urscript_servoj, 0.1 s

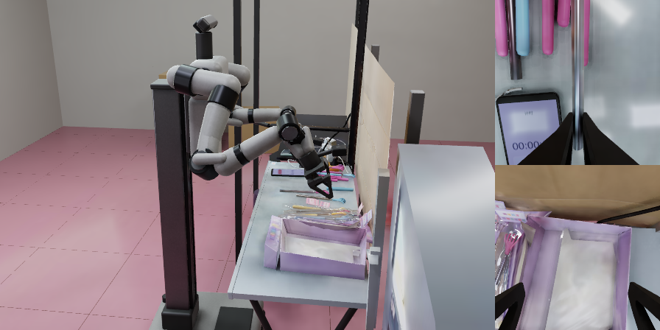R joints 10 36 31 -134 65 89 19, 467 -346 241, 55 1 -83, 0 -100 -1, 89. L joints 22 43 16 -126 41 78 1, 398 337 67, 31 -2 -95, -7 -100 0, 8. Torso joints 685. Base. Camera 371 -1763 828, -10 93 -34, 99 11 0
servoj([0.1661, 0.6276, 0.5449, -2.3358, 1.1420, 1.5576, 0.3339]) # right
rq_move(2) # right
servoj([0.3763, 0.7481, 0.2861, -2.2074, 0.7084, 1.3597, 0.0173]) # left
rq_move(232) # left
set_torso([0.685])
set_base([0.000, 0.000, 0.0000])

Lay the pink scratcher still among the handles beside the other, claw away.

servoj([0.4547, 0.6808, 0.3109, -2.3087, 0.7160, 1.4044, 0.0926]) # left
rq_move(248) # left
set_base([0.000, 0.000, -0.0003])
